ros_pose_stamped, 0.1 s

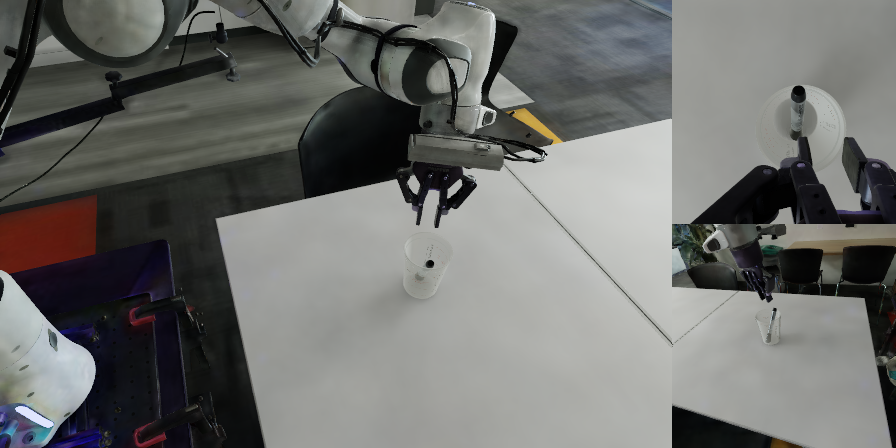R 658 45 188, -15 -22 -96, -87 49 2, 28. Camera 301 -435 766, 25 65 -72, 94 -35 1
pose: {position: {x: 0.6583, y: 0.0447, z: 0.1878}, orientation: {x: 0.502, y: -0.854, z: 0.059, w: 0.121}}
gripper: {position: 0.0281}

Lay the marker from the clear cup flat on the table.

pose: {position: {x: 0.6720, y: 0.0427, z: 0.1777}, orientation: {x: 0.526, y: -0.838, z: 0.075, w: 0.123}}
gripper: {position: 0.0290}
